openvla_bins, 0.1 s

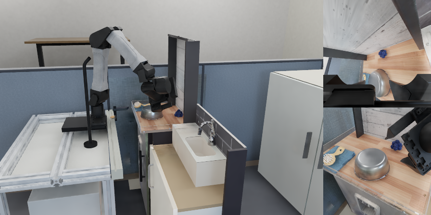R -17 -17 1317, 45 30 84, 13 91 -39, 74. Camera 486, 0 -95 -32

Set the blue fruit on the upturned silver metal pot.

127 128 129 129 128 129 253
